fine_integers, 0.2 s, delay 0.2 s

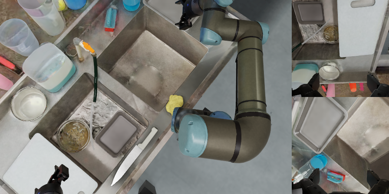R 440 -507 573, 48 1 -87, -57 76 -31, 88. L 374 310 701, 50 0 -87, 2 100 1, 88. Camera 171 46 1575, 14 -17 -98, -78 -63 0
43992,-50745,57336,-9241,24874,-2194,8751,37371,31008,70104,358,26158,61,8760

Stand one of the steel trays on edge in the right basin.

43482,-59056,49556,-13246,23067,-3264,8752,37371,31008,70104,358,26158,61,8760
